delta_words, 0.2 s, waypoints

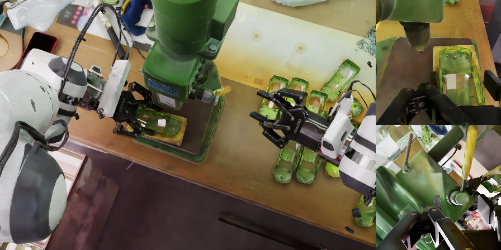R 162 866 316, -79 28 55, -21 72 -66, 53. L -85 996 316, 79 57 -22, -27 0 -96, 65. Camera 1097, 0 96 29, 100 0 0

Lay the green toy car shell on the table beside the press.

R right 0 tipaway 0 close 1 L left 1 up 1 tipaway 0 close 41
